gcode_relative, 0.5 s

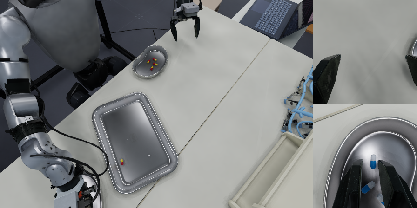R 393 -336 21, 60 -33 -73, -47 -88 1, 19. L 251 320 82, 57 -44 -69, -59 -80 2, 81. Camera 503 -177 563, -28 35 -89, 77 64 1

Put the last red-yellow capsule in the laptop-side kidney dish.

T1 G91 G1 X1.1 Y-0.4 Z20.9 A0.0 B0.0 C0.0 S19.5
T2 G91 G1 X0.0 Y0.0 Z0.0 A0.0 B0.0 C0.0 S81.8
